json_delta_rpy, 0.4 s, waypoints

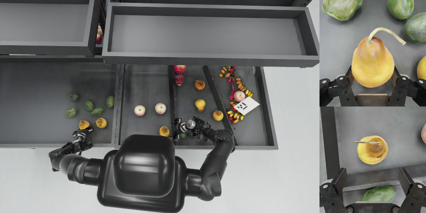R 297 -120 111, 0 44 -90, 100 1 0, 87. L 259 515 29, 52 26 -81, 44 -90 0, 68. Camera 44 -46 1406, 31 2 -95, 11 -99 2

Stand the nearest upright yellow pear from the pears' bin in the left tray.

{"right": {"position": {"x": 0.5, "y": 0.4, "z": 0.2}, "rotation": {"roll": 0.0, "pitch": -0.1, "yaw": 0.1}, "grip": 1.00}, "left": {"position": {"x": 1.8, "y": -0.8, "z": 0.9}, "rotation": {"roll": 0.0, "pitch": -0.2, "yaw": -0.2}, "grip": 0.32}}
